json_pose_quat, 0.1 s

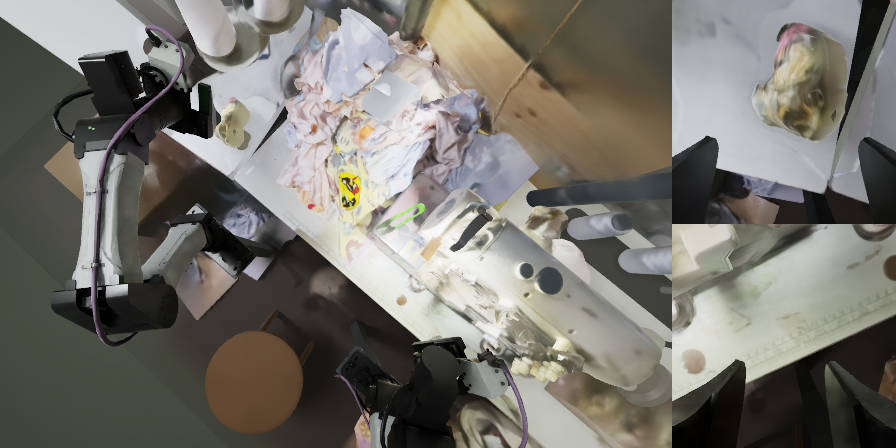R 168 -279 145, 67 -31 -67, -42 -91 0, 45. L 210 436 179, 68 25 -69, 34 -94 0, 81. Camera 150 7 806, 11 8 -99, 65 -76 1
{"right": {"position": [0.168, -0.279, 0.145], "rotation": [0.086, 0.893, -0.198, 0.395], "gripper": 0.045}, "left": {"position": [0.210, 0.436, 0.179], "rotation": [0.069, -0.904, -0.159, -0.391], "gripper": 0.081}}

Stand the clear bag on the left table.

{"done": true}
